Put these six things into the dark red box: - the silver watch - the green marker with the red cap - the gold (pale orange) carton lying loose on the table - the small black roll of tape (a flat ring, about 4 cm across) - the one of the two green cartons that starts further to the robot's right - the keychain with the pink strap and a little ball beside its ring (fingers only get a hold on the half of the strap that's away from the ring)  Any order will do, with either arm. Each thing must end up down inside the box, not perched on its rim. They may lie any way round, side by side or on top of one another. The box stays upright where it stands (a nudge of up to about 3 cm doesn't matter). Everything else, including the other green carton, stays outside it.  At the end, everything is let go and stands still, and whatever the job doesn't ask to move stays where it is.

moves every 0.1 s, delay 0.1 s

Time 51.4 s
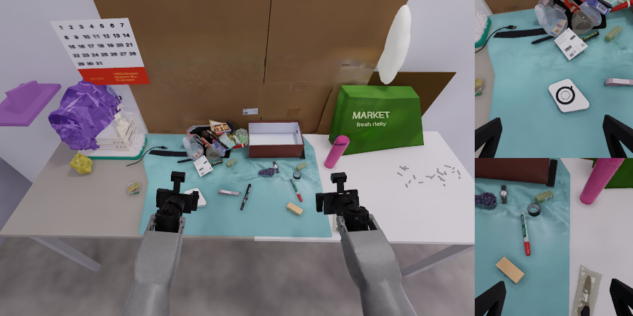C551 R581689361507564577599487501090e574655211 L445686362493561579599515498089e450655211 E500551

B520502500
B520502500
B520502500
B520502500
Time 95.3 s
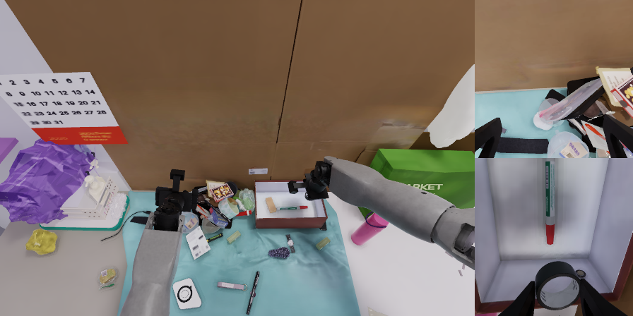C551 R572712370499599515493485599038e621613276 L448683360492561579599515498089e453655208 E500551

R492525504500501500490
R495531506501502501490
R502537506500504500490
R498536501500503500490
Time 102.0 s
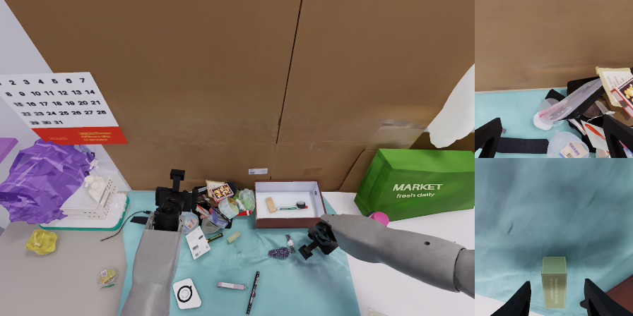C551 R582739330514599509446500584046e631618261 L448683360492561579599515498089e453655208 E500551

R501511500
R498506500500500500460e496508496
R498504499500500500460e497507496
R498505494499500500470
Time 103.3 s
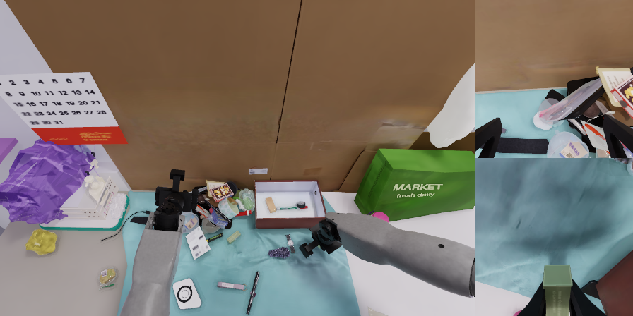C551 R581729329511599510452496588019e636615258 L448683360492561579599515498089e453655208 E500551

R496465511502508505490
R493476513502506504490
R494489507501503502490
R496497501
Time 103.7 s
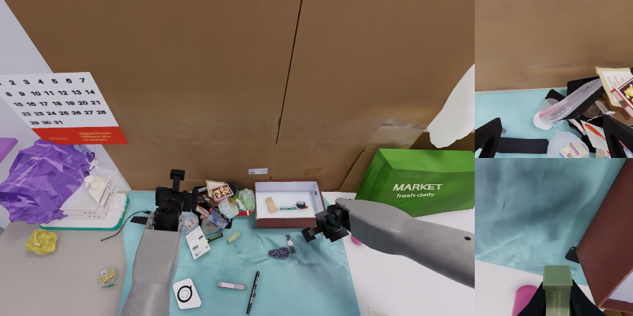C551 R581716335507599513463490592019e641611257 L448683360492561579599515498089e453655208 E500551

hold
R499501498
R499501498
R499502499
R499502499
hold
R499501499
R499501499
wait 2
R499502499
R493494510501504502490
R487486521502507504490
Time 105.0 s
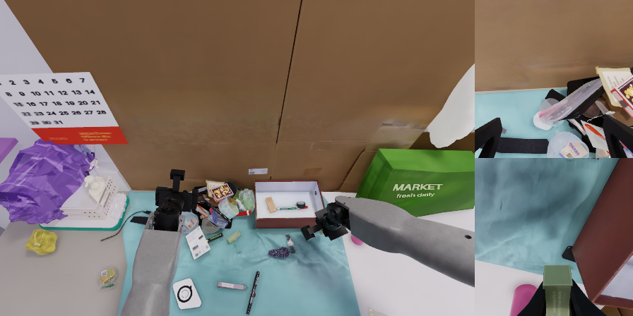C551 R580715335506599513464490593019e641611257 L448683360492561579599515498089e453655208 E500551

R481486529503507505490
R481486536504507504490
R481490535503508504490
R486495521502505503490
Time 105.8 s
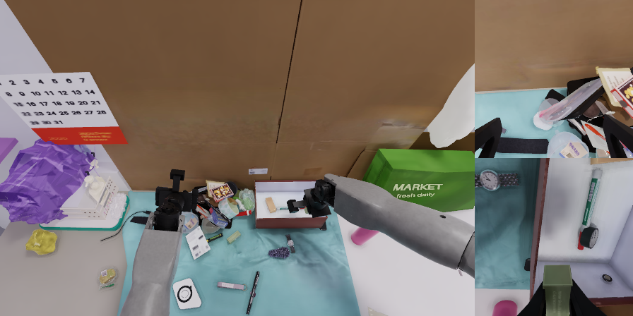C551 R568709354499598518484482597019e630615265 L448683360492561579599515498089e453655208 E500551

R483503522502504503490
R484506528503507504490
R485509533503509504490
R485506520501505503490
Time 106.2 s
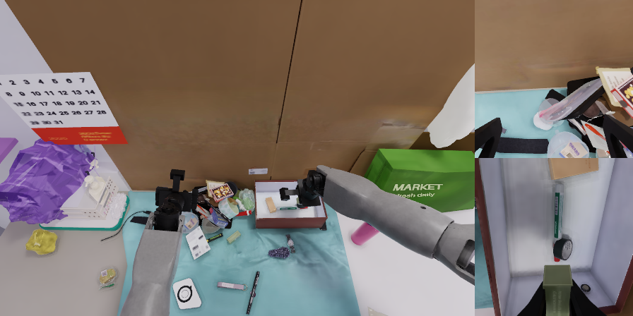C551 R562710365496598522494478597019e622618270 L448683360492561579599515498089e453655208 E500551

R484513516501504503490
R486519522503506504490
R488526525503508504490
R487517513501505504490
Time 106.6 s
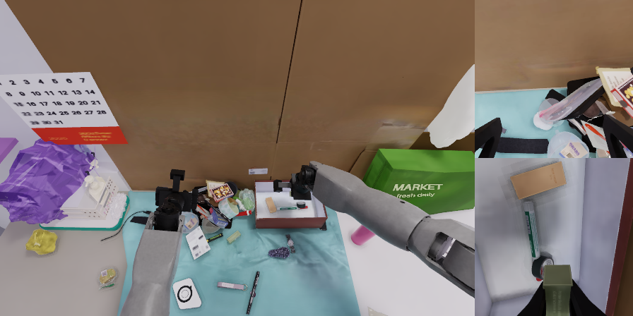C551 R557715375493596526503475597019e611622273 L448683360492561579599515498089e453655208 E500551

R487523507501504504490
R491531508502506504490
R498537509502508503490
R494536502500506504490
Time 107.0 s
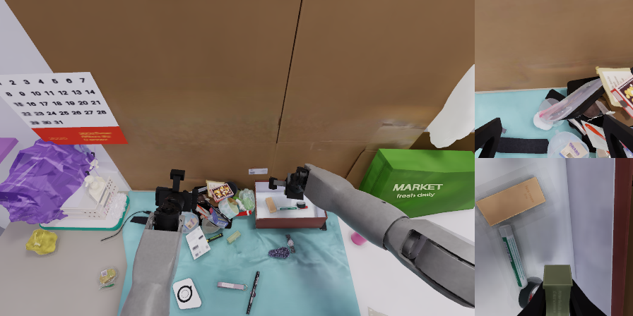C551 R554724380491595530513472595019e600626275 L448683360492561579599515498089e453655208 E500551

R492533499501505504490
R495524500501503502490
R498519498
R499510500500501501518
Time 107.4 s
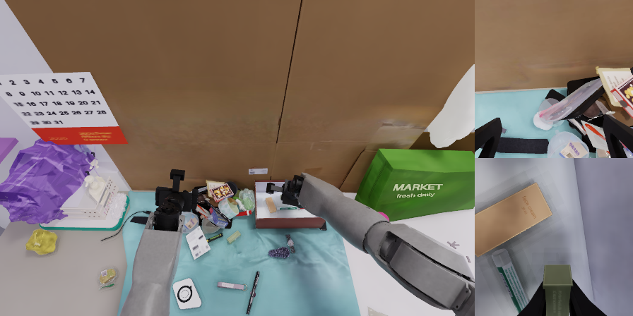C551 R551735380489594531519472594019e591629275 L448683360492561579599515498089e453655208 E500551

R500504501500501500518
R501501501500500500515
R502501501
R503501501
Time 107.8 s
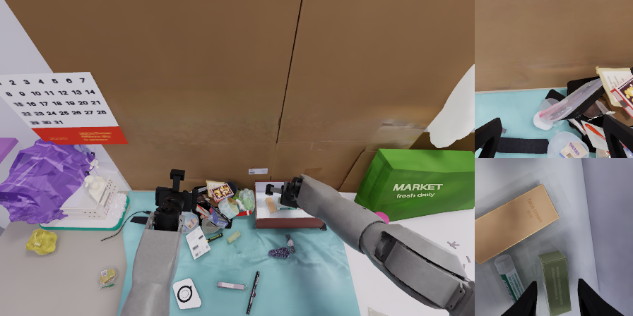C551 R551736380489595530520472594035e589630275 L448683360492561579599515498089e453655208 E500551

R502501501
R502501501
R501490501
R501478501
R500465497
R500458492
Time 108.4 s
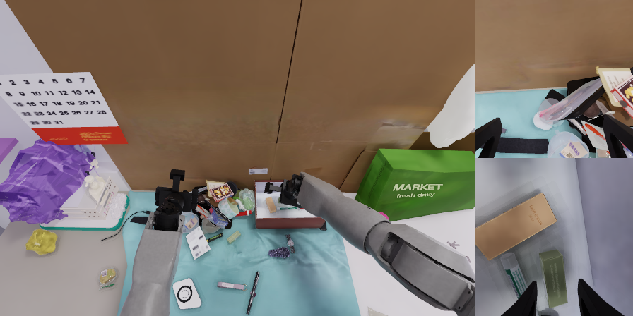C551 R549730379488595530520472594035e593629274 L448683360492561579599515498089e453655208 E500551

R496458486e535501484
R492463479e529503482
R491476477
R491484479
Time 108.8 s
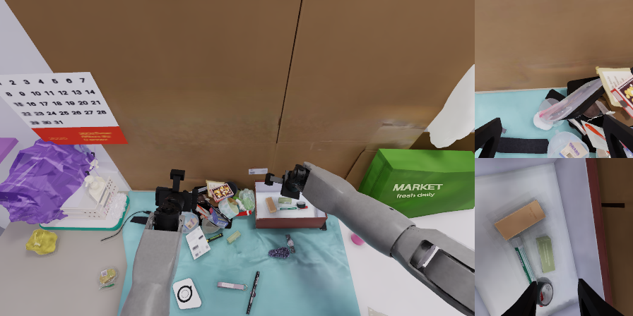C551 R547712376489594532521471593035e605628270 L448683360492561579599515498089e453655208 E500551

R496493489
R500499496
R504502499
R504503499
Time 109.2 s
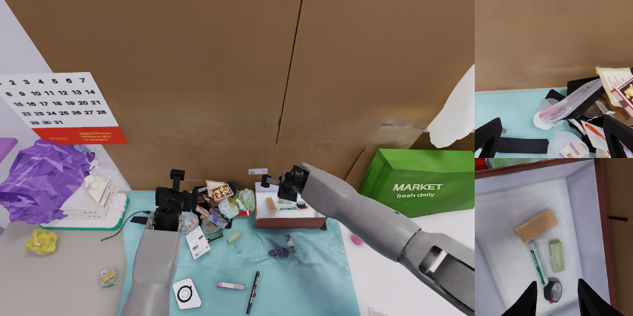C551 R544708372487594531520471594035e608628268 L448683360492561579599515498089e453655208 E500551

R502503499
R500502499
R500502499
R501502499
R501502500
R501503500
R500502499
R500502499
hold
R500502499
R500502499
R502502493499492499508
R503502486499485497508
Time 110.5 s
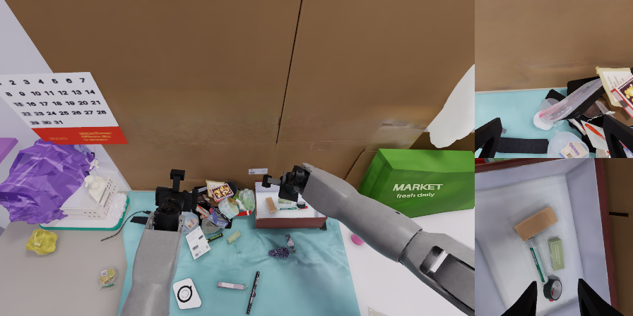C551 R544709371487594531519472594037e610627268 L448683360492561579599515498089e453655208 E500551

R507500485499482496505
R508496490500482497500
R507494492500482497500
R506495490500482497500
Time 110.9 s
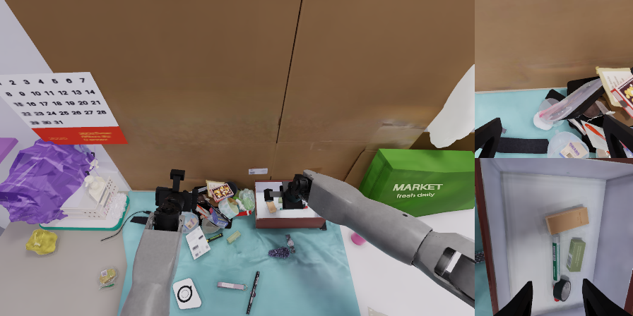C551 R546711362485596523493475597043e616624268 L448683360492561579599515498089e453655208 E500551

R506495490500482497500
R505498487499481497500
R505499487499481497500
R505498488499482497500
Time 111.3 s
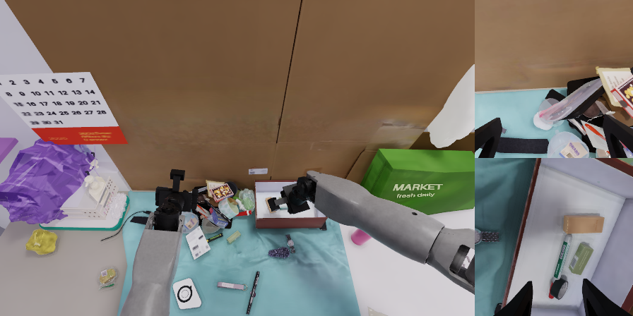C551 R548710356483597516463478590043e621619269 L448683360492561579599515498089e453655208 E500551

R505498489499482497500
R505499489500482497500
R504500488500482497500
R504501487499482496500
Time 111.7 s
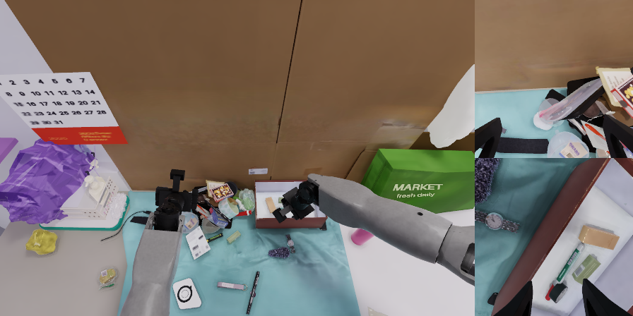C551 R549710350483598511443481580043e624617269 L448683360492561579599515498089e453655208 E500551

R504502488499481496500
R503502489499481497500
R503503489499482497500
R504504489499482497500
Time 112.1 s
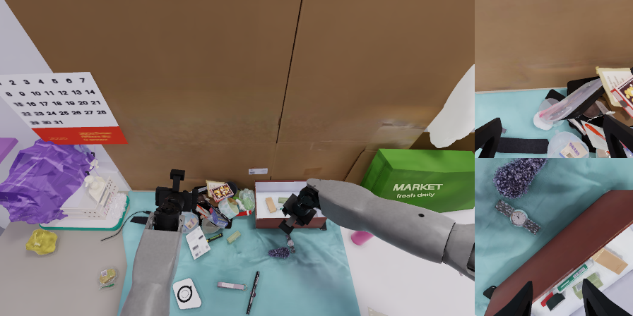C551 R550712344486599504422487562043e626614270 L448683360492561579599515498089e453655208 E500551

R504507489499482497500
R503508490499482497500e499502501
R502509492499482497500e497503502
R501513490498481497500
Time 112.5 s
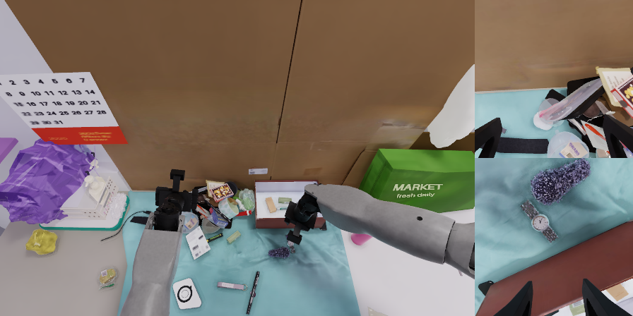C551 R553715339491600499408492539043e627613271 L448683360492561579599515498089e453655208 E500551

R500514492498481497500
R499514494498482498500
R498512499499483498500
R499511502500485498500
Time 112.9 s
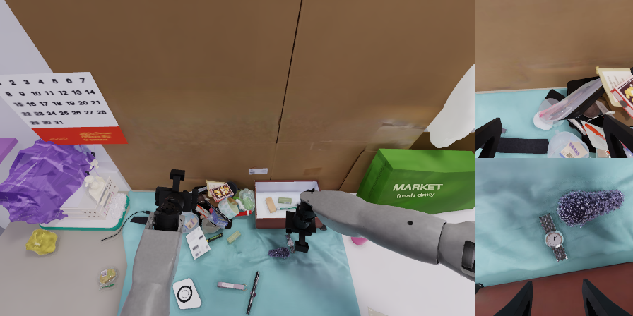C551 R554721334496600494401497513043e624614272 L448683360492561579599515498089e453655208 E500551

R497508503500489499500e491507502
R497507502499493499500e492508500
R499510498499495499500
R499509499500495499500
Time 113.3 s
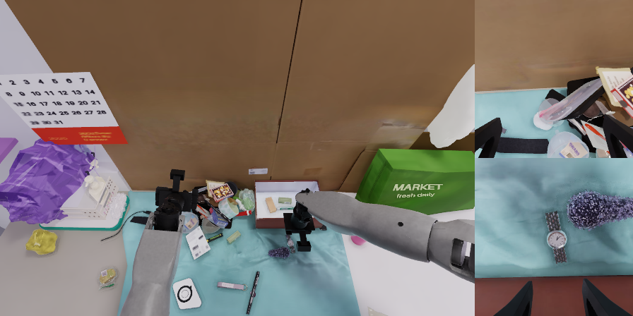C551 R554724335500600494400500499043e621615274 L448683360492561579599515498089e453655208 E500551

R498509498499495500500
R498509499499495500500
R498506501500497500500
R498503501
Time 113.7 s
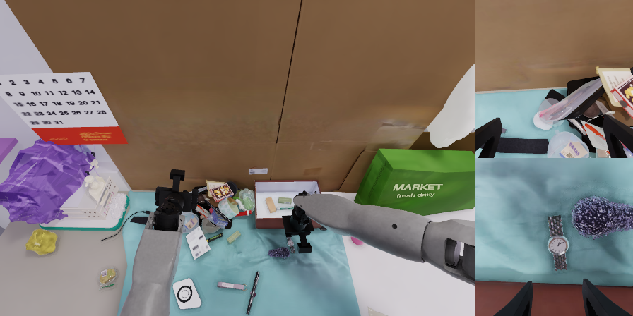C551 R554727335501600493400500493043e620616274 L448683360492561579599515498089e453655208 E500551

R499501501
hold
hold
hold
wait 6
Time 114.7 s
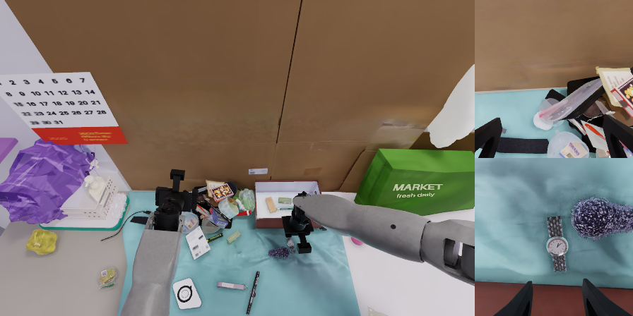C551 R553727335501600493400500493043e619616274 L448683360492561579599515498089e453655208 E500551

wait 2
R499511498
R499521496500502500500
R499529493
R498534490499502500500
R498529492
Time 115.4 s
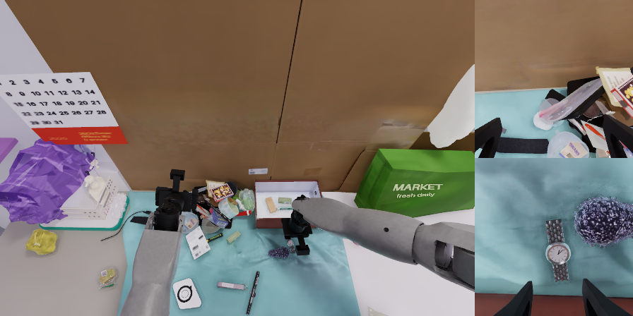C551 R554735335500600493400500494043e616619274 L448683360492561579599515498089e453655208 E500551

R498521496e487515494
R498514498e491512494
R498511496
R499507497499500500460
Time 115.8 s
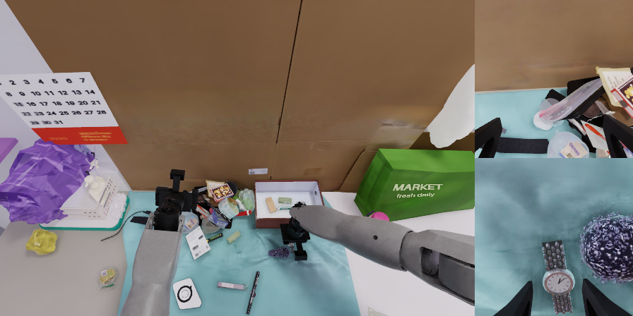C551 R553742333501600493400500495043e612623272 L448683360492561579599515498089e453655208 E500551

R499503499500500500460
R499502499500500500473
R499502499500500500483
R499502499500500500483
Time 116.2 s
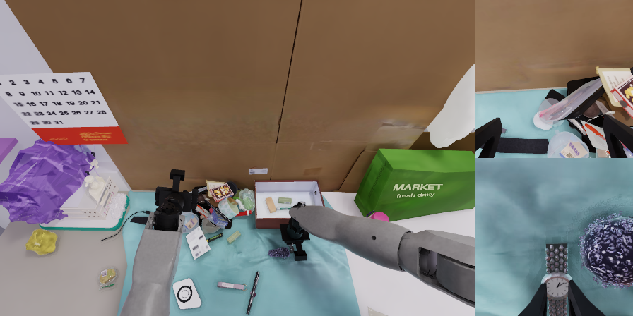C551 R553743333501600493400500495018e611623272 L448683360492561579599515498089e453655208 E500551

R499502499500500500483
R499492499
R500482499
R499468499
R504460503
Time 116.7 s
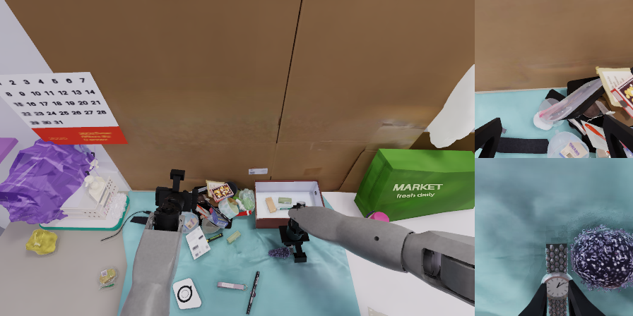C551 R552739330501600491400501494018e614622271 L448683360492561579599515498089e453655208 E500551

R504459508502507501490
R503464507503512501490
R502470502503515502490
R501472501503517502490
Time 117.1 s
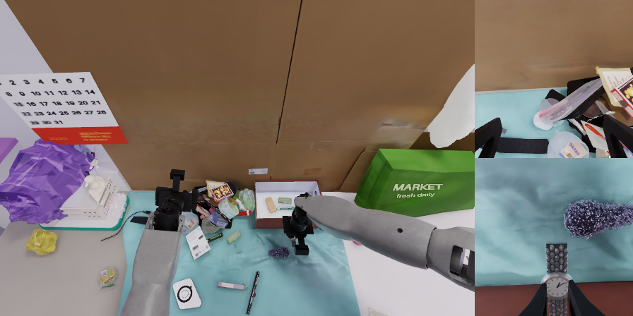C551 R552723333499600495400500506018e622617270 L448683360492561579599515498089e453655208 E500551

R502478503502516502490
R502481508502515502490
R502489506501509501490
R500497501
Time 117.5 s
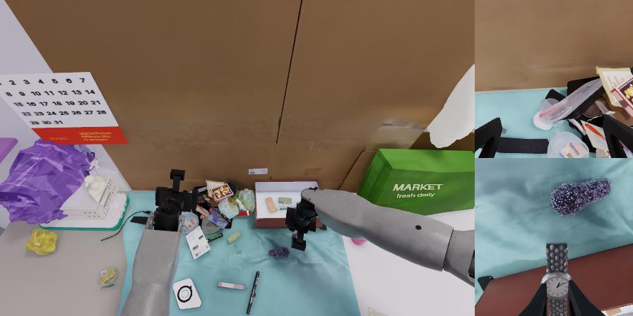C551 R553715336496600499404497527018e627616268 L448683360492561579599515498089e453655208 E500551

hold
hold
hold
R500501498
hold
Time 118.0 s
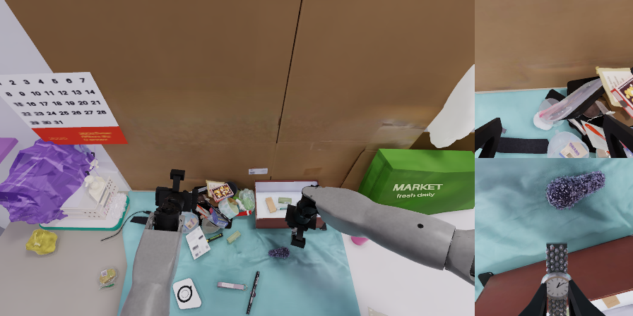C551 R553713337495600499404496529018e627616268 L448683360492561579599515498089e453655208 E500551

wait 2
R500495510502508501490
R500489522503516502490
R500491529503519502490
R500493533504519502490
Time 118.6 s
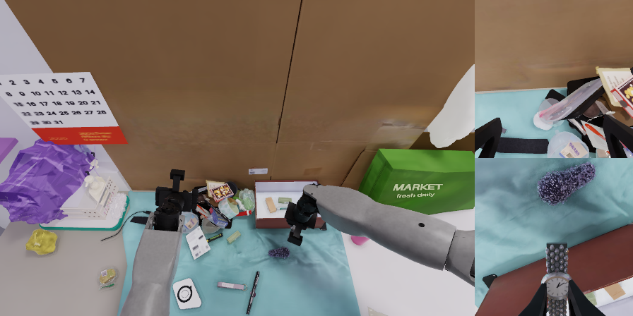C551 R553712340494600501409494542018e626616268 L448683360492561579599515498089e453655208 E500551

R498498534504519502490
R496501532504519503490
R496503532504519503490
R496505530503519503490
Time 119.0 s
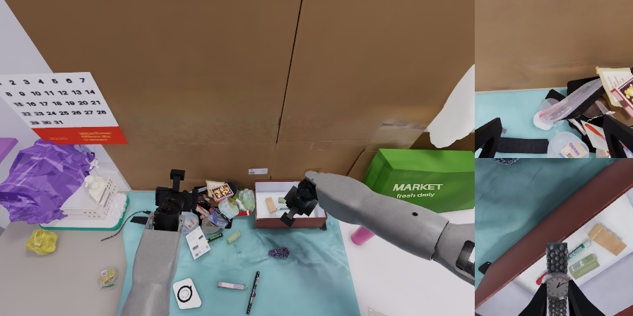C551 R553710354493599510425488565018e622618270 L448683360492561579599515498089e453655208 E500551

R497507531503519502490
R496509531504519502490
R495513529504519503490
R495517527503519503490
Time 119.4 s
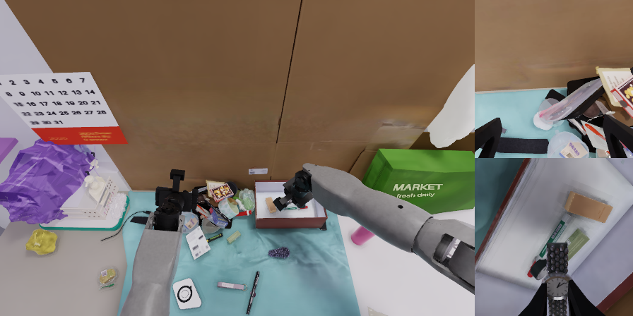C551 R553712366494598517446482582018e613621273 L448683360492561579599515498089e453655208 E500551

R496524522503519503490
R495527519503519503490
R495531513503519502490
R495533509503520502490
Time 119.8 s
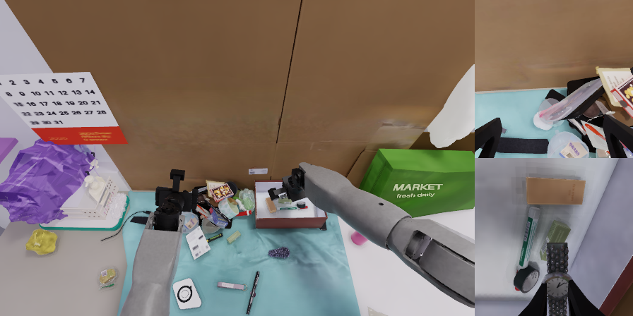C551 R553722377497597525475475594018e600626274 L448683360492561579599515498089e453655208 E500551

R495533504502519503490
R495532501502517503490
R496525499501510501490
R497519498500503500490
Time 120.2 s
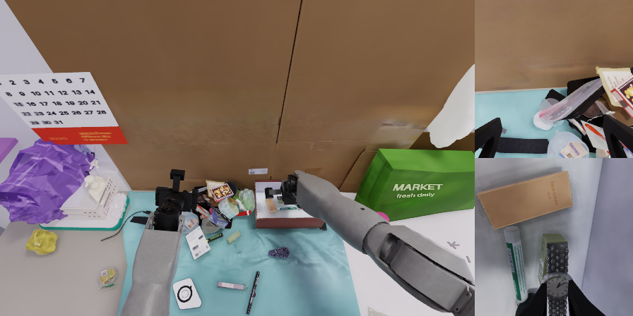C551 R553732378499596528496472596018e590630274 L448683360492561579599515498089e453655208 E500551

R498510500500501500523
R499502503501500500523
R499499504501500500519
R500499504
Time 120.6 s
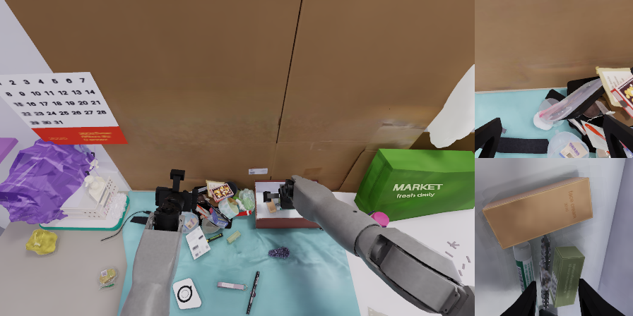C551 R552736377500596528497472596039e586631274 L448683360492561579599515498089e453655208 E500551

R501499503
R501499503
R501499503
R501488503
R501477503
R499465498
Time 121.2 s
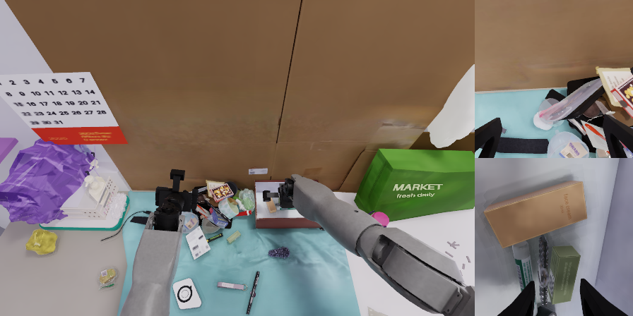C551 R551733377500596528497472596039e589631273 L448683360492561579599515498089e453655208 E500551

R498459493
R494459487
R491464481
R491473481
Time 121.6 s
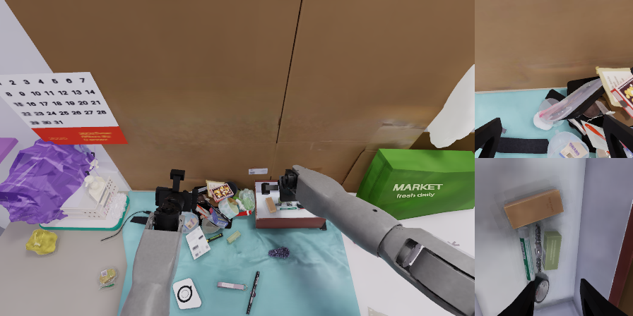C551 R547716374499596529499471596039e600629271 L448683360492561579599515498089e453655208 E500551

R493480485
R498491493e505504493
R502499498e500505495
R502504498
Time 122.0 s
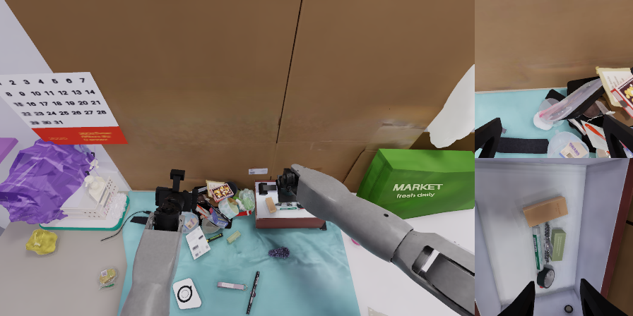C551 R545709369500596529498471596039e606629268 L448683360492561579599515498089e453655208 E500551

R500502500
hold
hold
R499488498499500501500
R497475496
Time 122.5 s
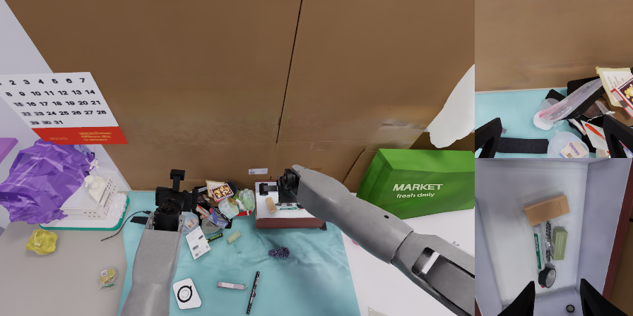C551 R545709368499596528498472596039e606629268 L448683360492561579599515498089e453655208 E500551

R488478486498501502500
R484486479498502502500
R481494475498501502500
R480504471497500502500
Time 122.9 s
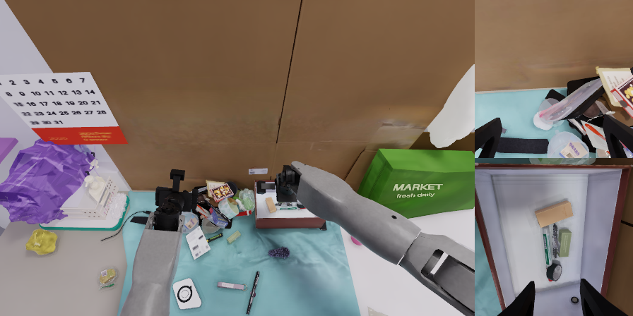C551 R541700364498596526501474597039e608629267 L448683360492561579599515498089e453655208 E500551

R479513468496500502500e492516483
R478516467496501502500e489519480
R482513476497500501500
R482509479498500502500
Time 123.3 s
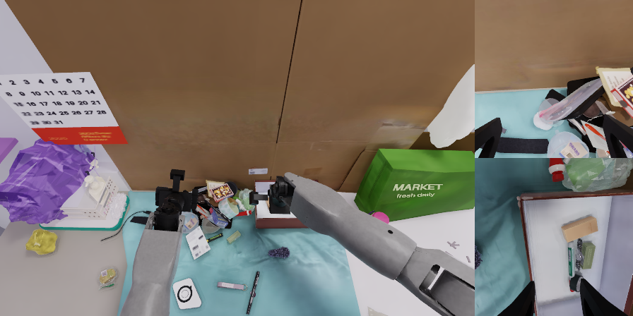C551 R533704352496598521502479598039e607633261 L448683360492561579599515498089e453655208 E500551

R482508479498501502500
R479510474498501502500
R486510481e488515483
R483510480498501502500e485517481
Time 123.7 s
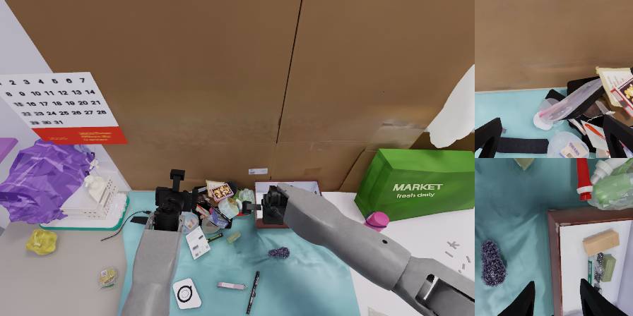C551 R527707344494598519503481598039e604636257 L448683360492561579599515498089e453655208 E500551

R477514472497501503500
R476514469497501502500
R484509479
R484509480498500502500e486514482
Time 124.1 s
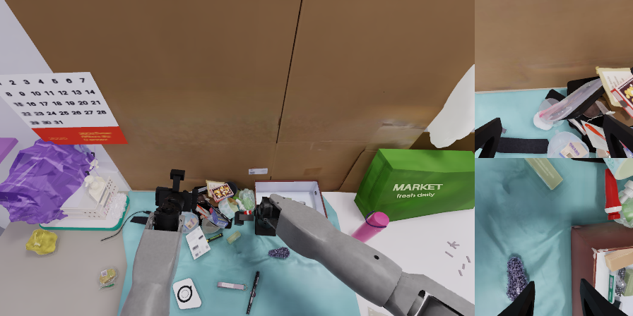C551 R520711334492599515504485599039e600641251 L448683360492561579599515498089e453655208 E500551

R482510477498501502500e482516477
R476514469497501502500
R479512473496499502500
R482510477497500502500
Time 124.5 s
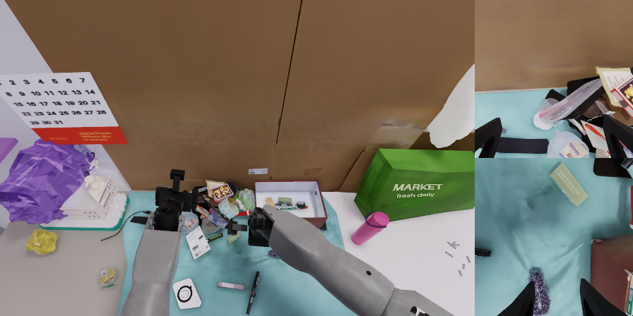C551 R513715326491599513505488599039e594646244 L448683360492561579599515498089e453655208 E500551

R481510477497501502500e481513476
R480511475498502502500e477515471
R481511475497500502500
R478512469496499503500
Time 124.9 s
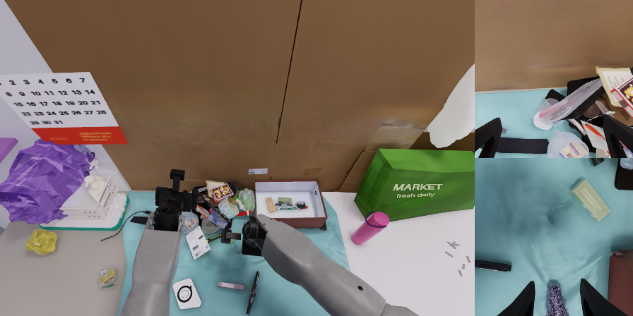C551 R506719316488599509506492599039e588650236 L448683360492561579599515498089e453655208 E500551

R481511474497501502500e480510475
R480511475498502502500e475511471
R482509478498500502500
R479510473496499502500
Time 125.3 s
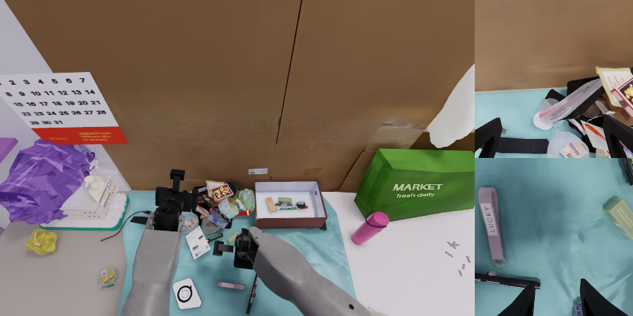C551 R501721310487599507508494599039e582652228 L448683360492561579599515498089e453655208 E500551

R483510478497501502500e479507477
R485510481e476507473
R484510478498501501500
R486508480497499502500
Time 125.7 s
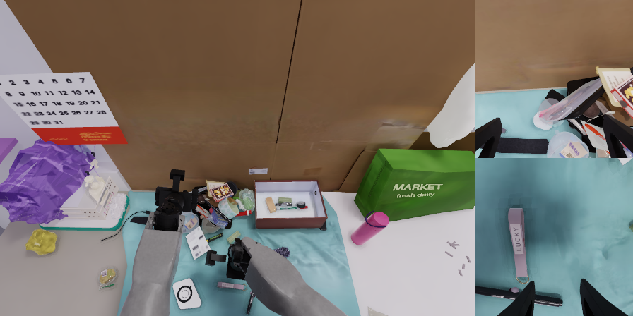C551 R495724302485599505509496600039e575654221 L448683360492561579599515498089e453655208 E500551

R491506489e483503483
R494505492e480503481
R493505491499501500500
R489505486
